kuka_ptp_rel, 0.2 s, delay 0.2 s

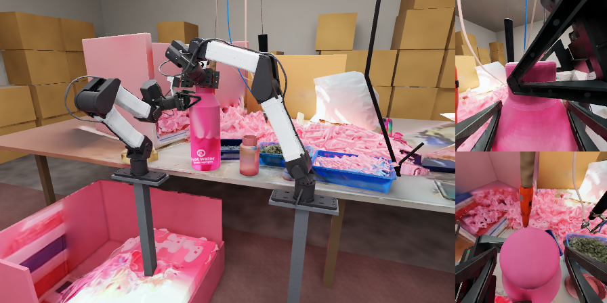R joints 83 117 132 -71 61 55, 205 118 352, 90 15 -41, 15 -99 -2, 98. L joints -5 47 14 58 63 -21, 201 141 304, 34 -92 19, -94 -35 -2, 94. Camera -813 -326 447, 90 30 -32, 32 -95 0

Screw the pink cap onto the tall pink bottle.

R: PTP_REL {A1 -1.17, A2 -6.85, A3 -10.79, A4 11.78, A5 -6.43, A6 -9.83}
R: GRIP(98.2)
L: GRIP(89.5)
